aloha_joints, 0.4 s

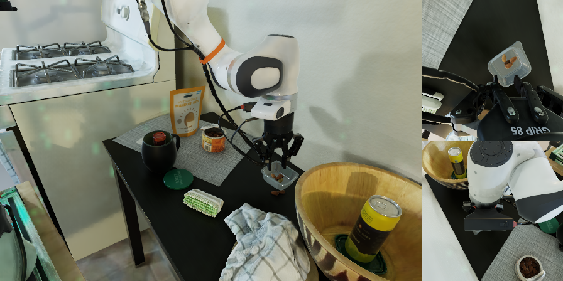R joints 16 43 -32 -103 18 142 108, 637 -184 70, 1 -17 -99, 76 -64 12, 40. Camera 95 -437 502, 61 58 -54, 71 -70 5
[0.275, 0.747, -0.554, -1.803, 0.309, 2.478, 1.880, 0.45]

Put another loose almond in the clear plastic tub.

[0.281, 0.677, -0.585, -1.941, 0.467, 2.521, 2.075, 0.45]
